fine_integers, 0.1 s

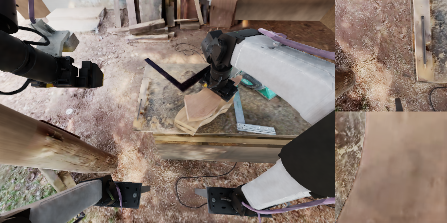R 381 -166 159, 28 -25 -93, -70 -71 -2, 78. L 274 270 309, 48 -1 -88, 1 -100 2, 94. Camera 40 9 545, 52 5 -85, 5 -100 -3
38120,-16601,15868,27427,-11295,5478,7755,27447,27022,30898,30265,181,7809,9440

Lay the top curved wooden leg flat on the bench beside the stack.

37112,-12441,17383,27220,-11213,5162,3657,27436,27017,30902,30264,179,7807,9440
